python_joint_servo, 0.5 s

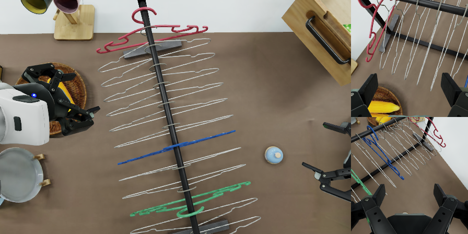R joints 25 -35 -21 -132 26 128 -68, 481 -278 412, 43 58 -69, 86 -49 12, 88. L joints -5 -7 -10 -105 -20 124 54, 606 205 383, 39 -36 -85, -82 -55 -15, 87. Camera 467 2 874, 16 0 -99, -2 -100 0
right.servo_j([0.440, -0.612, -0.369, -2.299, 0.455, 2.233, -1.181])
right.gripper.move(0.088)
left.servo_j([-0.091, -0.120, -0.166, -1.839, -0.346, 2.169, 0.938])
left.gripper.move(0.087)

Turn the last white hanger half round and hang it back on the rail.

left.servo_j([-0.091, -0.113, -0.166, -1.833, -0.346, 2.169, 0.938])
left.gripper.move(0.088)
